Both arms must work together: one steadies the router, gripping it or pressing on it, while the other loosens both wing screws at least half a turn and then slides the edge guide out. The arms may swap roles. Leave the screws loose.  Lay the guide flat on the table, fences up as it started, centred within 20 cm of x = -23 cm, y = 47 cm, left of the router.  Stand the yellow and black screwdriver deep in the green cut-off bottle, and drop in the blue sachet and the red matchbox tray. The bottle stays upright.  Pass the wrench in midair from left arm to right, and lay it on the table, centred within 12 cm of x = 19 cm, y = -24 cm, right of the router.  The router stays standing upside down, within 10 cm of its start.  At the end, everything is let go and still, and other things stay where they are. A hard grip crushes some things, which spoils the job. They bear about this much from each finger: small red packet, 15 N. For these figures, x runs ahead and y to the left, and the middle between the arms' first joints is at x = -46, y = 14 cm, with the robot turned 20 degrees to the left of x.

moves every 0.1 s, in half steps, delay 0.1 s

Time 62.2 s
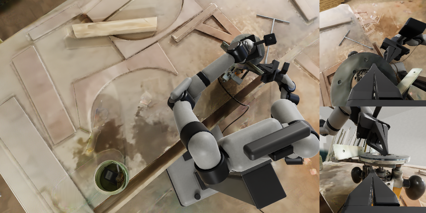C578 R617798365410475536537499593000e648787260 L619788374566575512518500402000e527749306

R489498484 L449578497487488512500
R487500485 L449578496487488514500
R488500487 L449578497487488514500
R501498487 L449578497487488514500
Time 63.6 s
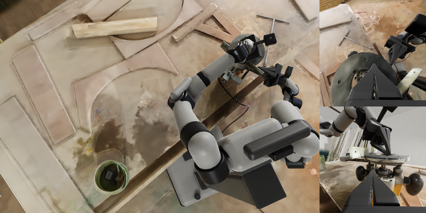C578 R620798360410475535536499593000e648786257 L619788374565575512518500402000e528749306

L449578496487488514500
L449578496487488514500
L449578496487488512500
R490502507 L449578496487488512500
R479502514 L449578496487488514500
R479500514 L449578496487488514500
R482500511 L449578496487488514500
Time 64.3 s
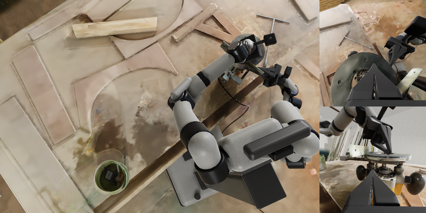C578 R619799360409476535536500593000e649786257 L619788374565575512518500402000e528749306

R486496510 L449578496487488512500
R485498506 L449578496487488514500
R485498506 L449578496487488514500
R487498506 L449578496487488512500
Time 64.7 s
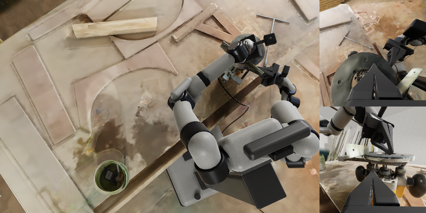C578 R617799361409476535536500593000e648786258 L619788374565575512518500402000e528749306

R487498506 L449578496487488514500
R487498506 L449578496487488514500
R488498508 L449578496487488512500
R486496508 L449578496487488512500
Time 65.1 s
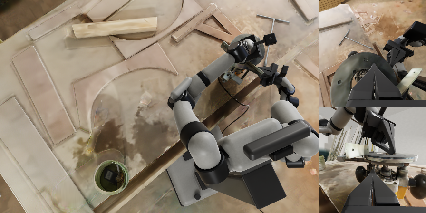C578 R615799361409477535536500593000e648786257 L619788374565575512518500402000e528749306

R488496510 L449578496487488514500
R490496509e482508503 L449578496487488514500
R490496509e482508503 L449578496487488514500
R491496511 L449578496487488514500
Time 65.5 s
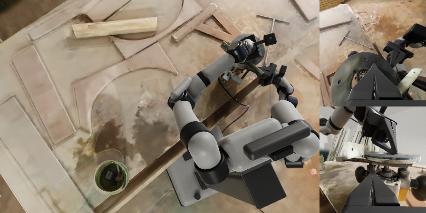C578 R614799361409476535536500593000e647787257 L619788374565575512518500402000e528749306

R491494511 L449578496487488512500
R489494511 L449578496487488512500
R487494514 L449578496487488514500
R487494514 L449578496487488514500
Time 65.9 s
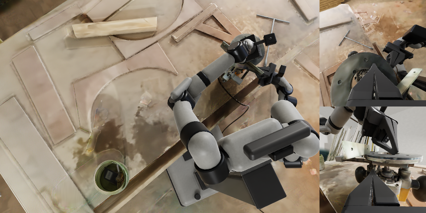C578 R613799361409477534535500594000e646787258 L619788374565575512518500402000e528749306

R491494511 L449578496487488514500
R494494508 L449578496487488514500
R513494501 L449578496487488514500
R531494491 L449578496487488514500
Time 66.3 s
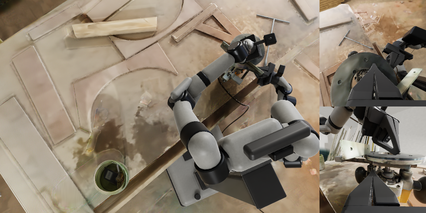C578 R612799361409477534535500594000e646787258 L619788374565575512518500402000e528749306

R544496488 L449578496487488514500
R551498488 L449578496487488514500
R529504492 L449578496487488514500
R509504495 L449578496487488514500
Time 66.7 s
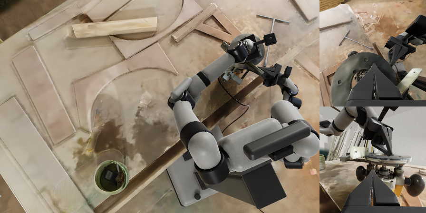C578 R621798360409476535536499593000e647787257 L619788374566575512518500402000e528749306

L449578496487488514500
L449578496487488514500
L449578496487488514500
L449578496487488514500
L449578496487488514500
L449578496489488513500
R487502506 L449578496487488514500
R474502511 L449578496487488514500
R473500514 L449578496487488514500
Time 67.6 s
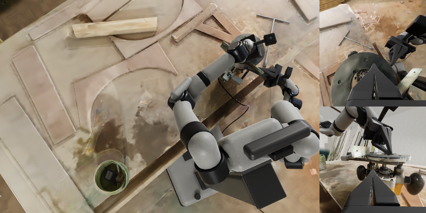C578 R619799359409475534535500594000e647787257 L619788374566575512518500402000e528749306

R479500514 L449578496487488514500
R485494513 L449578496487488514500
R488496510 L449578496487488514500
R490496509 L449578496489488513500
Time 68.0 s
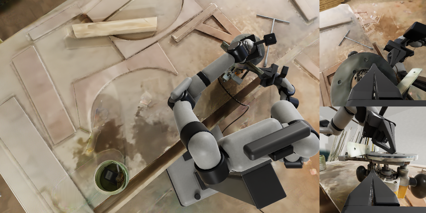C578 R616799360409476534535501594000e647787257 L619788374566575512518500402000e528749306

R488496510 L449578496489488513500
R488494510 L449578496487488514500
R490496509 L449578496487488514500
R490496509 L449578496489488513500
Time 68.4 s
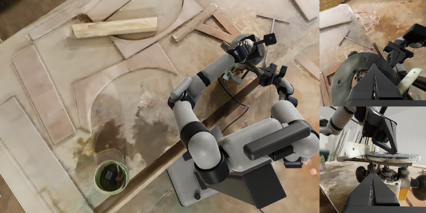C578 R614799361409476534535500594000e646787257 L619788374566575512518500402000e528749306

R492496508 L449578496489488513500
R492496508 L449578496487488514500
R493496510 L449578496487488514500
R493496510 L449578496489488513500
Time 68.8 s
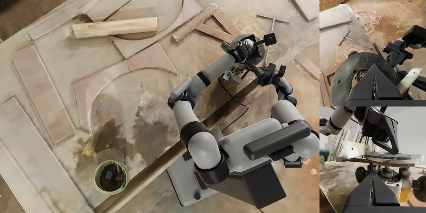C578 R613799361409476534535500594000e646787258 L619788374566575512518500402000e528749306

R493496510 L449578496487488514500
R491496511 L449578496487488514500
R491494511 L449578496487488514500
R492494508 L449578496489488513500
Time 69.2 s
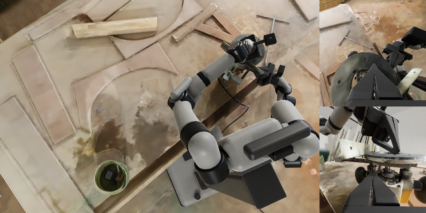C578 R612799361409476534535500594000e646787258 L619788374566575512518500402000e528749306

R495494505 L449578496489488513500
R515496496 L449578496487488514500
R534496488 L449578496487488514500
R549498488 L449578496487488514500
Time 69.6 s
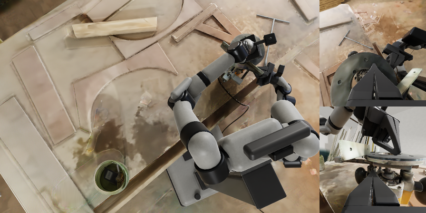C578 R614798361409476534535499594000e646787258 L619788374566575512518500402000e528749306

R551500490 L449578496489488513500
R529502494 L449578496487488514500
R510500497 L449578496487488514500
L449578496487488514500
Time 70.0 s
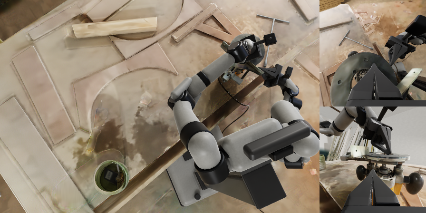C578 R620798360410476535536499593000e647787257 L619788374566575512518500402000e528749306

L449578496489488513500
L449578496489488513500
L449578496487488514500
L449578496487488514500
L449578496489488513500
R494498508 L449578496487488514500
R487498514 L449578496487488514500
R483496515 L449578496487488514500
R485498513 L449578496489488513500
R491498511 L449578496487488514500
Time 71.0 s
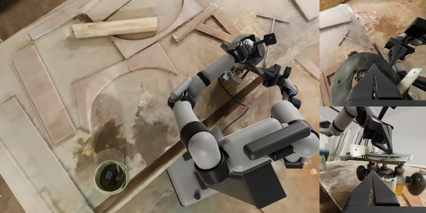C578 R619799360410476535536500593000e647787257 L619788374566575512518500402000e528749306

R494496508 L449578496487488514500
R498496509 L449578496487488514500
R498498509 L449578496489488513500
R498498507 L449578496489488513500
R500498506 L449578496487488514500
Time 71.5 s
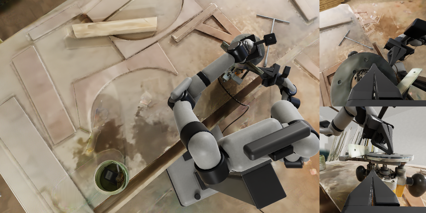C578 R618799361409476535536500593000e647787257 L619788374566575512518500402000e528749306

R499498504 L449578496487488514500
R499498502 L449578496487488514500
L449578496487488514500
L449578496489488513500
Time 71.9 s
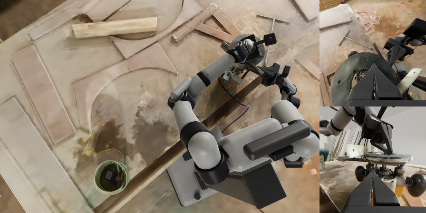C578 R618799361410476535536500593000e647787258 L619788374566575512518500402000e528749306

L449578496489488513500
R497500503 L449578496487488514500
R495500505 L449578496487488514500
R493500504 L449578496487488514500
R492500502 L449578496487488514500
R490500503 L449578496487488514500
R490500503 L449578496487488514500
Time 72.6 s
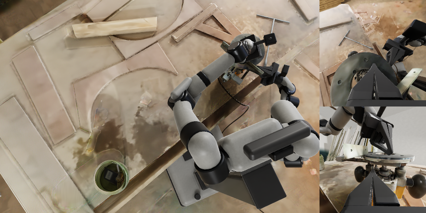C578 R616799362409476535536500593000e647787258 L619788374566575512518500402000e528749306

R490498503 L449578496487488514500
R486498502 L449578496487488514500
R486496502 L449578496489488513500
R488496503 L449578496487488514500
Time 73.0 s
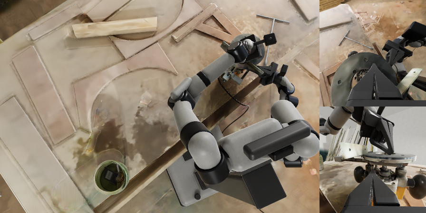C578 R615799362410477536537500593000e646787258 L619788374566575512518500402000e528749306

R490496503 L449578496487488514500
R491496505 L449578496489488513500
R489496505 L449578496489488513500
R489496505 L449578496489488513500
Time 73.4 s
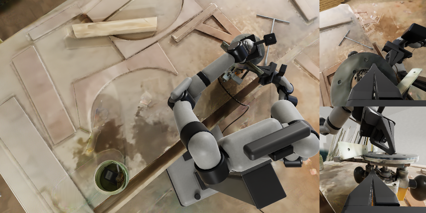C578 R614799363410477536537500593000e646787258 L619788374566575512518500402000e528749306

R489494505 L449578496487488514500
R491494505 L449578496487488514500
R491496505 L449578496489488513500
R491496505 L449578496489488513500
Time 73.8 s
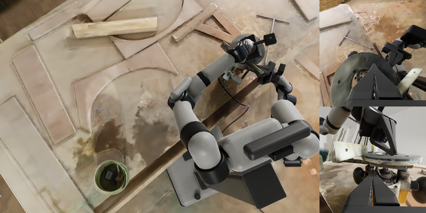C578 R613799363409477535536500593000e646788259 L619788374566575512518500402000e528749306

R494498502 L449578496487488514500
R499498498 L449578496487488514500
R520500488 L449578496489488513500
R536500480 L449578496487488514500
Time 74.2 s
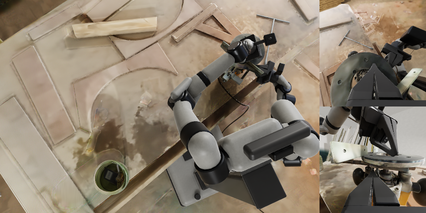C578 R612798363409476535536500593000e646788259 L619788374566575512518500402000e528749306

R550500478 L449578496487488514500
R550504478 L449578496489488513500
R531504485 L449578496489488513500
R514502492 L449578496487488514500
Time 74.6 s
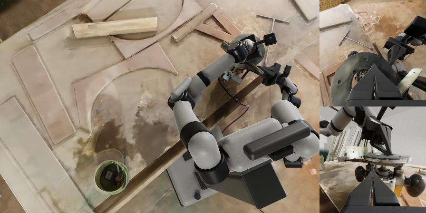C578 R620798361410476536537499593000e647787258 L619788374566575512518500402000e528749306

R505500495 L449578496489488513500
R503500495 L449578496489488513500
R503502495 L449578496487488514500
R503502495 L449578496487488514500
R503500495 L449578496489488513500
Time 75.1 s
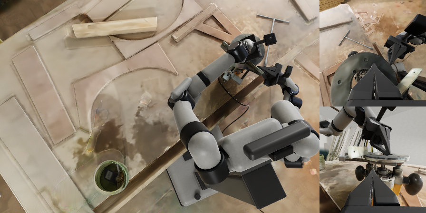C578 R620798361410476535536499593000e647787257 L619788374566575512518500402000e528749306

L449578496489488513500
L449578496487488514500
L449578496487488514500
L449578496489488513500
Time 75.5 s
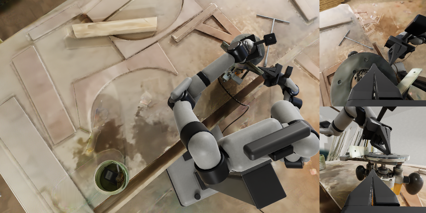C578 R620798360409476535536499593000e648786257 L619788374566575512518500402000e528749306

R519502493 L477530498495496505500
R540506487 L506482500503502497500
R547486497500498484500 L504466499
R536464511500494471500 L502452501
R506428529501486450500 L488444501502500491500
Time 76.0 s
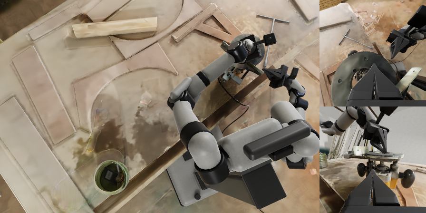C578 R629796358407484533534496594000e653783258 L618786374564576512519500402000e526749305

R480412541499482436500 L480440502502500485500
R441418550495478422500 L446436499503498474500
R414438555491478422500 L420426495502498464500
R390466566487476425500e572442640 L391430495507498450500
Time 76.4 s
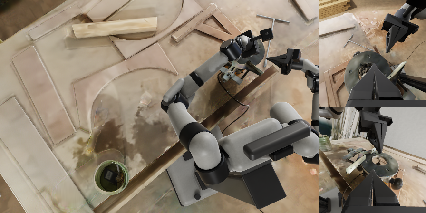C578 R619781367407531518516490598000e667773269 L609771374576564514519500402000e517751300

R387482577488476429500e566414685 L373452492508498446500
R398502574489480445500 L364498490508496440500
R421510568491484455500 L365526494509496437500e478600384
R454514552494492471500 L391572497509496437500e523606404
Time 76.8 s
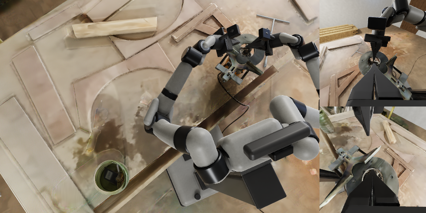C578 R598781379424565499497498600000e677758297 L583765374594528519519501402000e507764283

R477508544498496480500 L412596506513496436500
R492514531502500491500 L450620516509496442500
R499530517e500476516 L475620528510494447500
R504524515506504498500e502488506 L512588534510494460500
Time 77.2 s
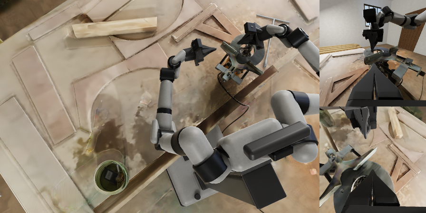C578 R595785384430571495494501600000e678747310 L570789376597490521522500402000e518778276

R504524507 L534562538508492469500
R506522500499502498500 L559524533507496481500
R510528493495504495500 L569496533507498490500
R513532488493504496500 L556484524505498496500
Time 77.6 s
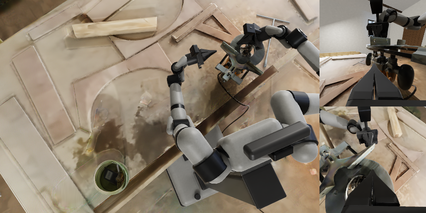C578 R595788384430572496494500600000e678746310 L579800381594477523524499403000e531779286

R514540484490504494500 L539480522505496496500
R515546481488504493500 L512494513
R517552479486504494500 L505496509
R518554476485504492500 L498494507
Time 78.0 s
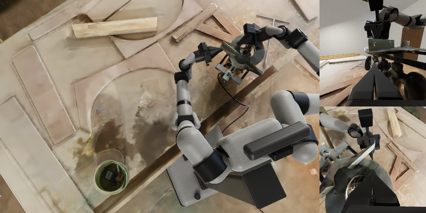C578 R595788384430571496494500600000e678746310 L584798383594475522523501403000e535778289

R520556476485504492500 L496496507e491492505
R518556476485504492500 L496494507e489492505
R518556476485504492500 L494494508
R518556476485504492500 L495496504
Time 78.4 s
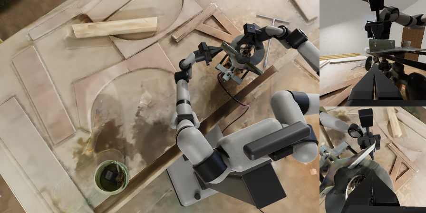C578 R595788384430571496494500600000e678746310 L584798384594475523524501403000e534777289

R518556476485504492500 L499498502
R518556476485504492500
R518556476485504492500
R518556476485504492500
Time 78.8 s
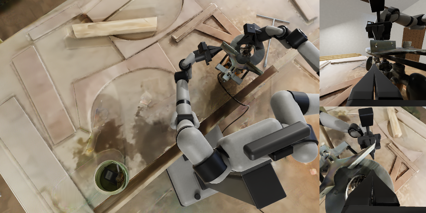C578 R595788384430571496494500600000e678746310 L584798384594475524525501403000e534777289

R518556476485504492500
R518556476485504492500
R518556476485504492500
R518556476485504492500 L514508482
R518556476485504492500 L527516463
R518556476485504492500 L526516459
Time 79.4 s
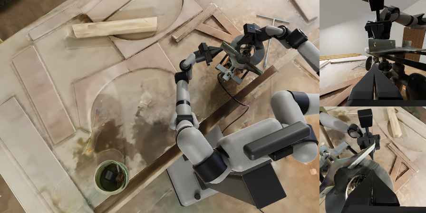C578 R595788384430571496494500600000e678746310 L587799381594475524525502403000e533778287

R518556476485504492500 L518512468
R518556476485504492500 L513502486
R518556476485504492500 L516498498
R518556476485504492500 L520496505
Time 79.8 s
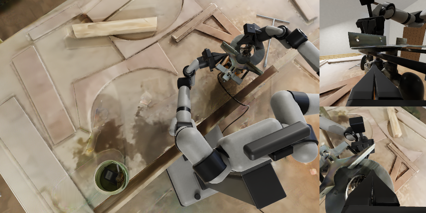C578 R595788384430571496494500600000e678746310 L589801377594475525526501403000e533781283

R518556476485504492500 L526494505
R518556476485504492500 L520496505
R518556476485504492500 L508502506
R518556476485504492500 L496504509
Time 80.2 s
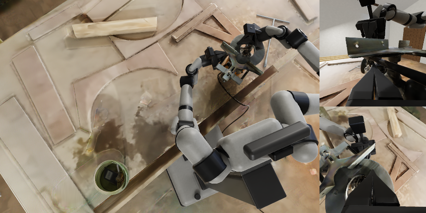C578 R595788384430571496494500600000e678746310 L592799379593474524525501403000e535781284

R518556476485504492500 L491500511
R518556476485504492500 L489496513
R518556476485504492500 L491494513
R518556476485504492500 L494494514
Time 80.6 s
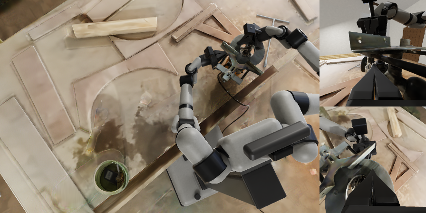C578 R595788384430571496494500600000e678746310 L591800380594475524525500403000e535780286

R518556476485504492500 L494492516
R518556476485504492500 L497490518
R518556476485504492500 L496486516
R518556476485504492500 L498486515
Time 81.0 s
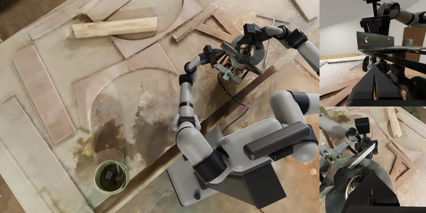C578 R595788384430571496494500600000e678745310 L590800382594475524525500403000e536778288

R518556476485504492500 L500486516
R518556476485504492500 L502486514
R518556476485504492500 L503486512
R518556476485504492500 L492492502
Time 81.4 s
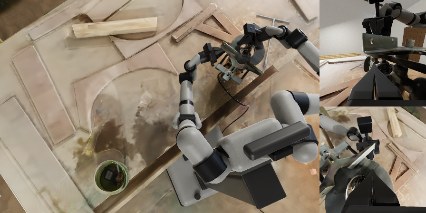C578 R595788384430571496494500600000e678745310 L590799384594475525525500403000e536777289

R518556476485504492500 L482494495
R518556476485504492500 L468498498
R518556476485504492500 L464500504
R518556476485504492500 L477496506
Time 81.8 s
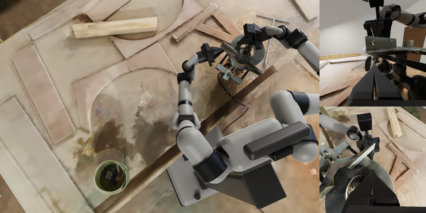C578 R595788384430571496494500600000e678745310 L585799384594475525526501403000e535777289

R518556476485504492500 L492494502
R518556476485504492500 L503494497
R518556476485504492500 L501496498
R518556476485504492500 L503498497
R518556476485504492500 L503498497
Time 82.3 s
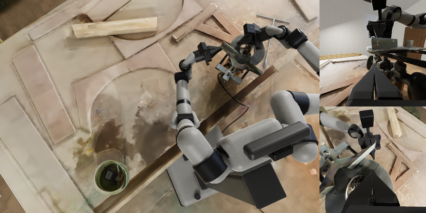C578 R595788384430571496494500600000e678745310 L584799385594475525526501403000e534776290

R518556476485504492500
R518556476485504492500
R518556476485504492500
R518556476483504492500
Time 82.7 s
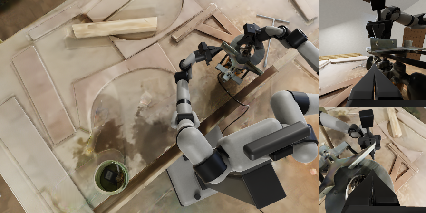C578 R595788384430571496494500600000e678745310 L584799384594475524525501403000e534777290

R518556476485504492500
R518556476485504492500 L515498496
R518556476485504492500 L529498494
R520556476485504492500 L530502496
R518556476485504492500 L519506503
R518556476485504492500 L514504506
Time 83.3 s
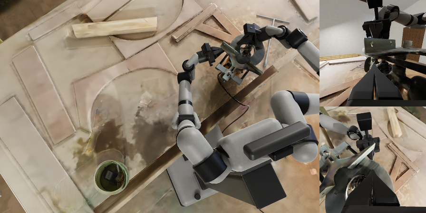C578 R595788384430571496494500600000e678745310 L589798383594475523524502403000e535777289

R518556476485504492500 L512498507
R518556476485504492500 L510504506
R518556476485504492500 L510504507
R518556476485504492500 L512502507
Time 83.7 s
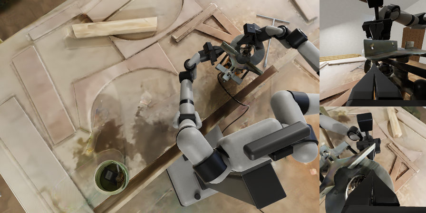C578 R595788384430571496494500600000e678745310 L590798384594474523525502403000e536777290

R518556476485504492500 L512502507
R518556476485504492500 L510502506
R518556476485504492500 L512502505
R518556476485504492500 L511500503
